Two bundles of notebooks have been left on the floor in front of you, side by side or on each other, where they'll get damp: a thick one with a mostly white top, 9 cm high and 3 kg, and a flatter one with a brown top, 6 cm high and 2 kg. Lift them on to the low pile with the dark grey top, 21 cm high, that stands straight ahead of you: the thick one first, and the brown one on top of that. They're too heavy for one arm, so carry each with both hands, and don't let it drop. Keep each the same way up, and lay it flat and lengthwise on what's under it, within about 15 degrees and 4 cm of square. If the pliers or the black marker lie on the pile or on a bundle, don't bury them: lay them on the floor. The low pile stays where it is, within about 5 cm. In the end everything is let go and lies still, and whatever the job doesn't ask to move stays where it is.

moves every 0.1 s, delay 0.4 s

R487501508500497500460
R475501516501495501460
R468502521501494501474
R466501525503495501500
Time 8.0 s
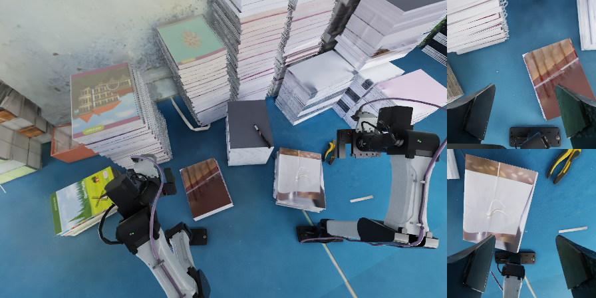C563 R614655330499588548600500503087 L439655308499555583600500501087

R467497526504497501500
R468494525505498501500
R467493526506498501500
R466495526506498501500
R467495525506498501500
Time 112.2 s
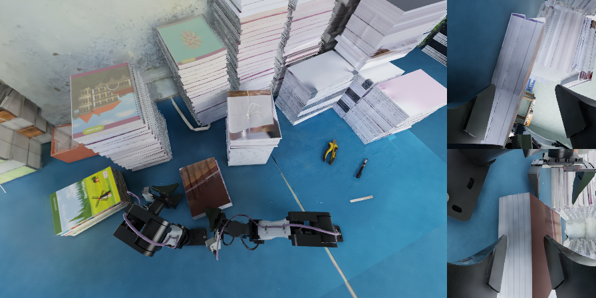C563 R474715280407529521483413546053 L440713312542530586500406533087

hold
hold
hold
R499503501500499500500
R498507503501499500500
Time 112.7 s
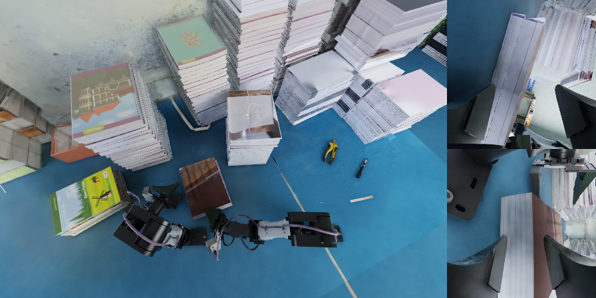C563 R474715280407529521483413545053 L440713312542530586500406533087

R497507505
R497504508
R495499508
R494496510
R494496511
R493496509
R492496508
R492496505499497501500
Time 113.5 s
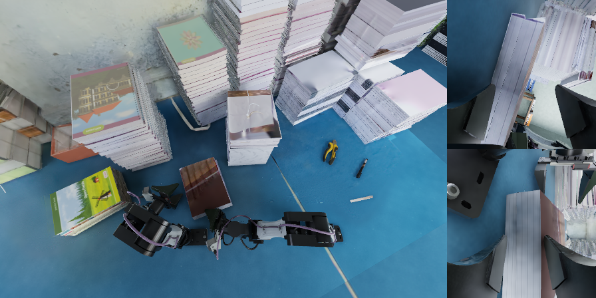C563 R474718281407530522482412544053 L440713312542530586500406533087

R492496504499497501500
R492496504
R492496504
R492496504
R494496505
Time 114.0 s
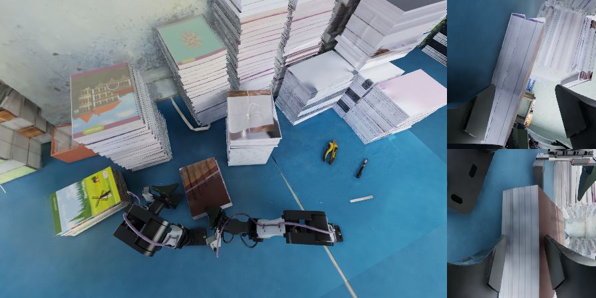C563 R474718283407530522482412544054 L440713312542530586500406533087

R496496505
R497496505
R498496505
R499497505
R499497505
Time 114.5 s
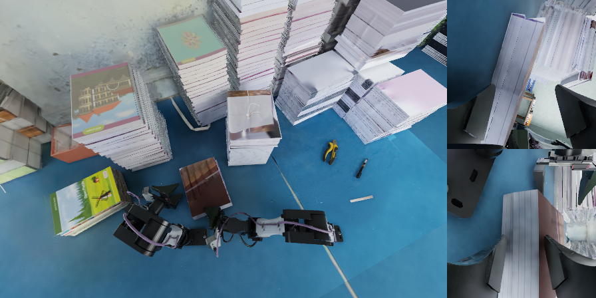C563 R473718282406530519481412544054 L440713312542530586500406533087

R499497505
R499497505
R500497505
R500497505
R500497505
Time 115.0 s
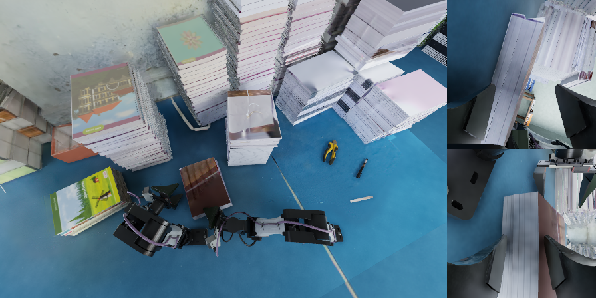C563 R472718282406530517480413544054 L440713312542530586500406533087

R500497505
R500497504
R500497505
R500497504500502501460
R500497504500502501460
R500497505501502501460
R501499505501502500460
R502500506502502500460
R503501506502503499460
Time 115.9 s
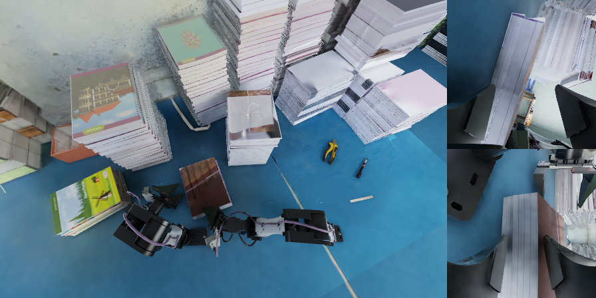C563 R472718282406530517481413545050 L440713312542530586500406533087

R503501505502503499460
R503501505502503499460
R503501506502503499490
R503501505502503499490
R503501506502503499490
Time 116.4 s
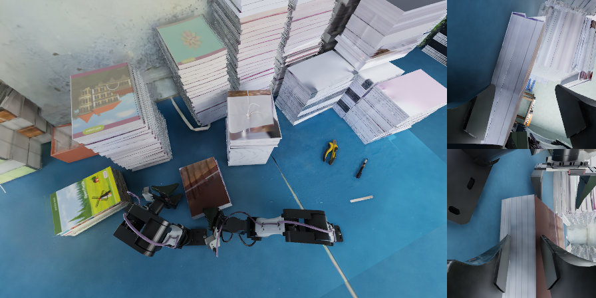C563 R472717282406528517482413545042 L440713312542530586500406533087

R503501506502503499490
R503501506502503499490
R503501505502503499490
R503501505502503499490
R503501505502503499490
R504501506502503499490
R504501506502503499490
R503501505502503499490
R503502505502503499490
R503501505502503499490
R502494505502503499490
R501487504502503499490
R499479504502503499490
R498473503502503499490
R498473503
R499473503
R499473503501502503490
R499473503501502503490
R499473503501502503490
R499473503501502504490
R499473503501502504490
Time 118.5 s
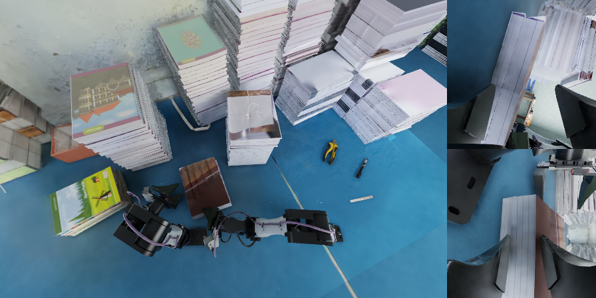C563 R471717282407532518479413545043 L440713312542530586500406533087

R499473503501502504490
R499473503501502504490
R499473503501502504490
R499473503501502504490
R499473503501502504490
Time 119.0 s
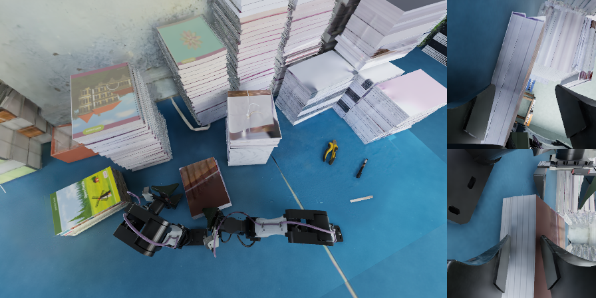C563 R471717282407533518478413545043 L440713312542530586500406533087

R499473503501502504490
R500500500500500500490
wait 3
R500489501
R500480502501501502490
R499471502
R499462503501501503490
R499463503501501503490
R499464503501501505490
R498463503501501506490
R498463502501501507490
R498463502502501507490
R498463502502501507490
R497464502501501508490
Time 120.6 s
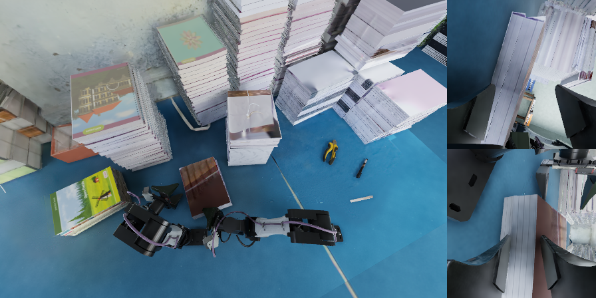C563 R472717282409536518475414545043 L440713312542530586500406533087

R496465501501501509490
R494467500501501510490
R493469500502501510490
R492470499502500511490
R492472499502500511490
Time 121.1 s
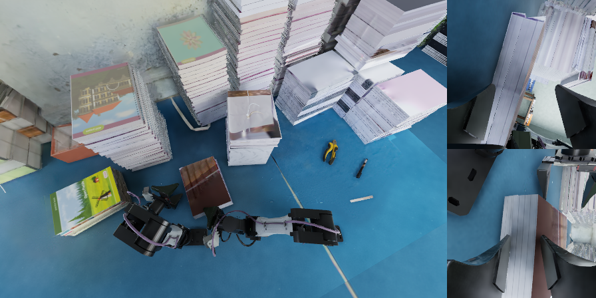C563 R473716283410539518472415545043 L440713312542530586500406533087

R492473499502500510490
R492475499502500510490
R492477499502500510490
R492480499502500509490
R492482499502500508490
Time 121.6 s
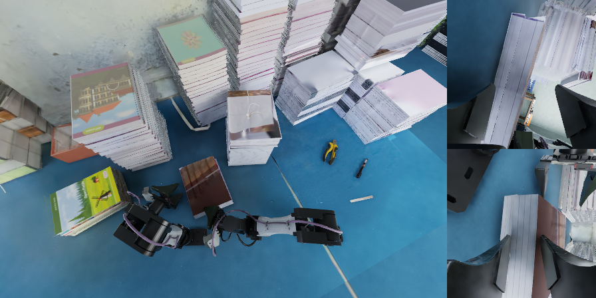C563 R474715283410540518472416546042 L440713312542530586500406533087

R492483499501499508490
R493484499501499507490
R493485499501499507490
R493485499501499507490
R493485499501499507490
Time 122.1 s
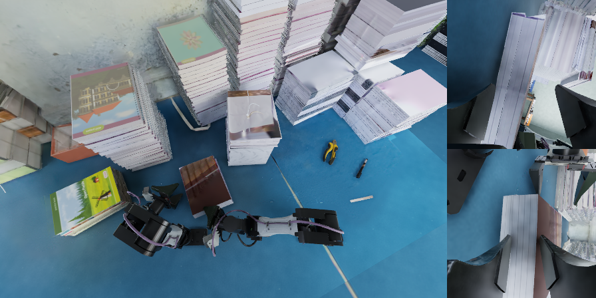C563 R473713283409538520474415546041 L440713312542530586500406533087

R493485499501499507490
R493486499501499507490
R493485499501499507490
R493485499501499507490
R493486500501499507490
R493485500501499507490
R493485500501499507490
R492482501500499507490
R492479504499499506490
R491475505497499506490
R490472506496499505490
R490471507495499505490
R490472507494500504490
R491475507494500503490
R492478507493500502490
R493478507493499502490
R493478507493499502490
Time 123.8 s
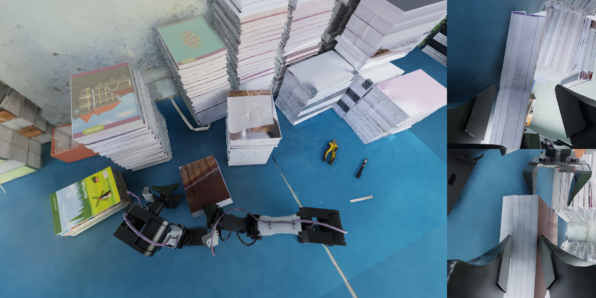C563 R472708284409537519475415547039 L440713312542530586500406533087

R493482506494499503490
R494485505496500503490
R494491504496500503490
R494494504497500503490
R494494504497500503490
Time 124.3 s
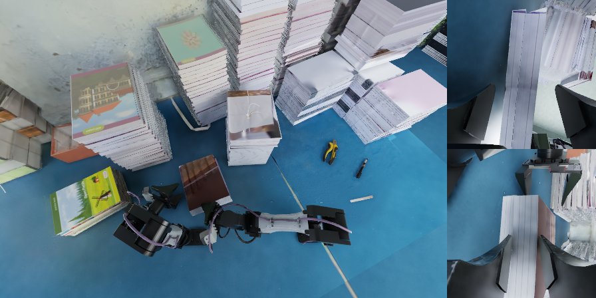C563 R471704285410539517474418551038 L440713312542530586500406533087

R494494504497500504490
R494494504497500504490
R494494504497500504490
R494494504497500503490
R494494504497500504490
R494494504497500504490
R495494503497500503490
R495496503498500503490
R497497502
R498499501
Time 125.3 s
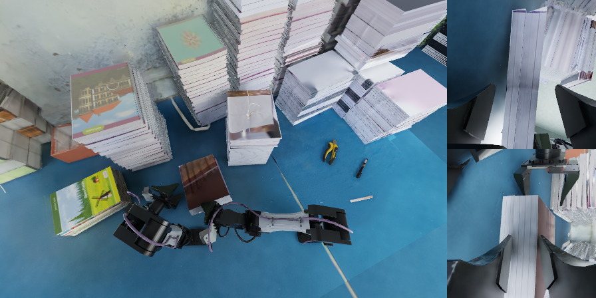C563 R471703286409539517474418552038 L440713312542530586500406533087

hold
hold
hold
hold
hold
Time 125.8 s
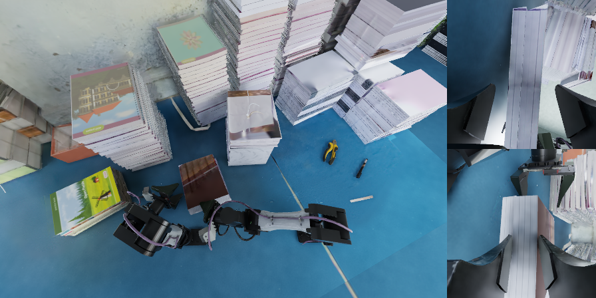C563 R470702286409538515476419554038 L440713312542530586500406533087

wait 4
L505499504498505497500
L510498509496509495500
L512499511496509495500
L512501510496507496500
R498499501 L510504508497504496500
R498499501 L509505508498503498500
R498499501 L510506508499502499500
R498499501 L510505508499502499500
R498499501 L509504509499502499500
R498499501 L510504509498502499500
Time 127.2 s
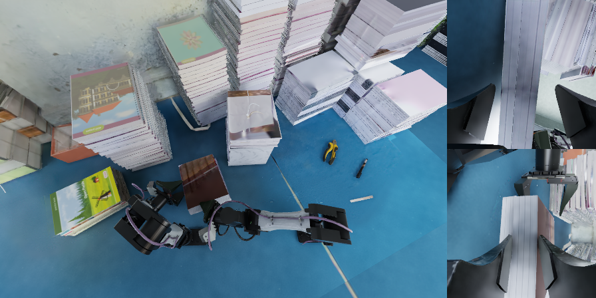C563 R470702286409538515476419554038 L445713315553530580500406535087

R498499501 L507505506
R498498500 L506505505498501499500
R499498501 L506505505
R499498501 L508506504497501499500
R499498500 L508506505497501499500
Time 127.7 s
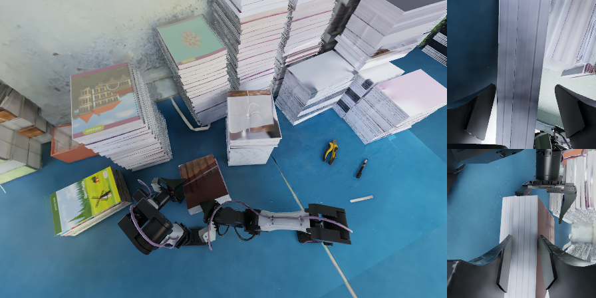C563 R470702286409538515476419554038 L449713318557528577501406534085

L508506505497501499500
L508507504497501499500
L505507503496500499500
L503507502496499499500
R499498501 L501507501496498499500
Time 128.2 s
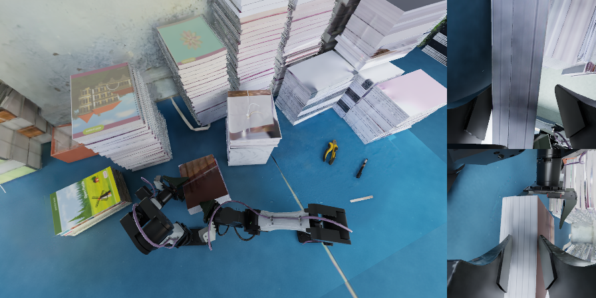C563 R470702286409537515476419554038 L452713320559527576501406533085

L501508501496498499500
L501508500497499500500
L502508500497499500500
L501508499496499500500
L501507499496499499500
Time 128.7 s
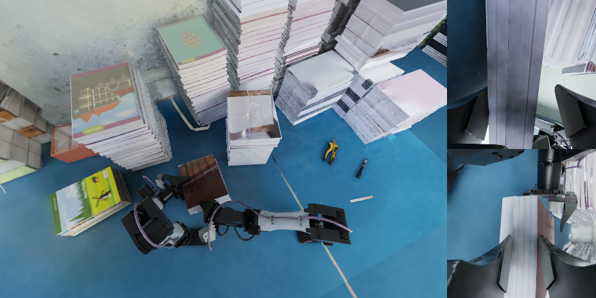C563 R470702286408537515476419554038 L453712321561527575501406533086

L501507499496499499500
L501507499496499499500
L501506498496499499500
L501506498496499499500
L501506498496499499500
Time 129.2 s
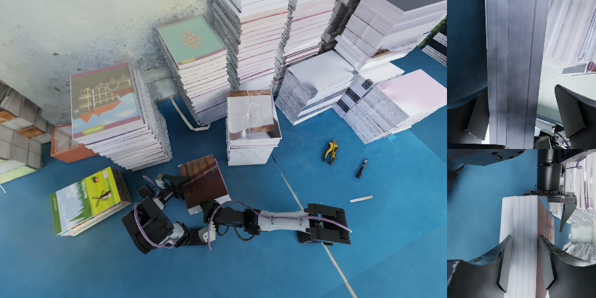C563 R470702286408537515476419554038 L453713321560527575501405532085

L501507498496499499460
L501507498496499499460
L501502499498500498460
L501496500501501499460
L501496500501501499460
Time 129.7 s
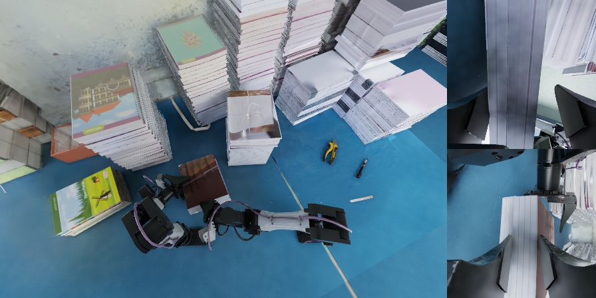C563 R470701286408537515476419554038 L453713321560528575502406534077

L501496500501501499460
L501496500
L501496500
L501497500
L501497500
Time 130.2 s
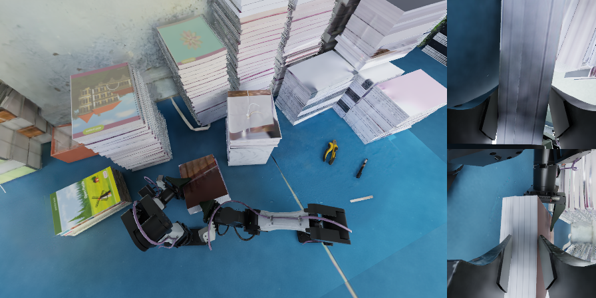C563 R470701286408537516477419554038 L453715321559530575501407536062

L501497500
L501497500
L501497500
L501497500
L501497500
R500498499 L501494500499500497490
R500496500 L501492500497500495490
R500494500 L501489500495499493490
R500493500 L501487499494499491490
R501496499 L502488499495499491490
R503498497 L503489498495499491490
R504501497 L504490497496499491490
R504501497 L504490497496499491490
R504501496 L504490497496499491490
R504501496 L504490497496499492490
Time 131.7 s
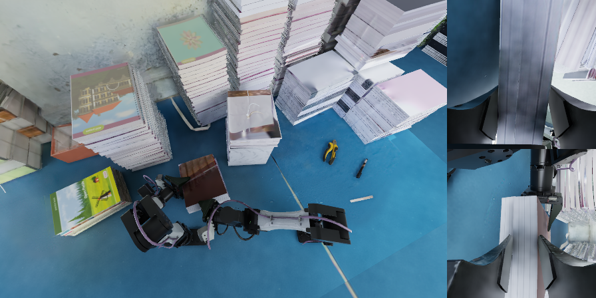C563 R469699287408535517479418554037 L452714322559531574501408538062

R504502496 L504491497496499491490
R504503496500499497490 L504492496496499491490
R504503496499499497490 L504492496496500490490
R504503496499499497490 L504492496496500490490
R504504496499499497490 L504492496496500491490
R504506496499498496490 L504493496498500492490
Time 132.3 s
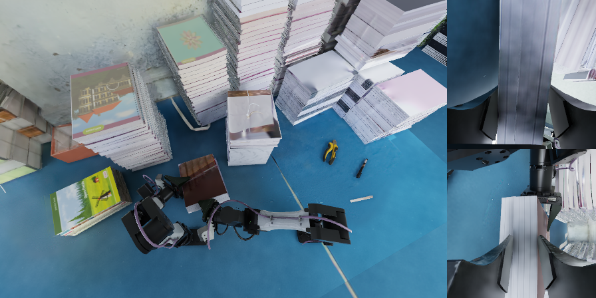C563 R469699287407534517480418554036 L452714322558532575502408538061

R503507496499498496490 L504494497499500493490
R502509496499498497490 L504495497500500494490
R501510496499498497490 L504495498500501495490
R501510495499498497490 L504496498501501496490
R501510496499498497490 L504496498501501496490
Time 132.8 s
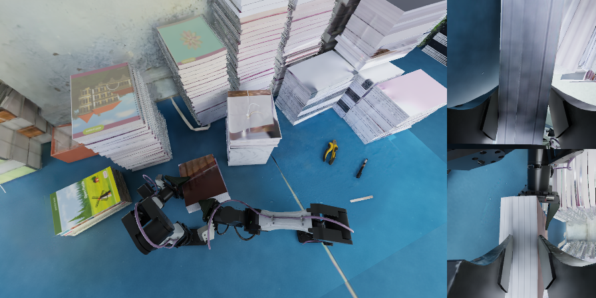C563 R469697288407534518481418553036 L452713321559532574498409541061

R501510496499498497490 L503496498501501496490
R501511496499498497490 L503497498501501497490
R501511496499498497490 L503497498501501497490
R501511496499498497490 L503497498501501497490
R501511496499498497490 L503497498501501497490
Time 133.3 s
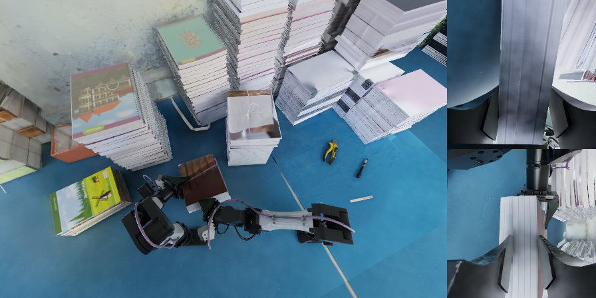C563 R469696288408534518481418553036 L452713321559532574497409542061

R501511496499498497490 L503497498501501497490
R501511496499498497490 L504497498501501497490
R501511496499498497490 L504497498501501497490
R501506497498499496540 L504497498501501497490
R502500497497499496540 L503497498
R506503493495499495540 L502498499
R513516489492500492514 L495502504501499504490
R521521486489500490510 L494504505501499506490
R528527484486501488505 L494504505501499506490
R537533485485501487500 L494504505502499507490
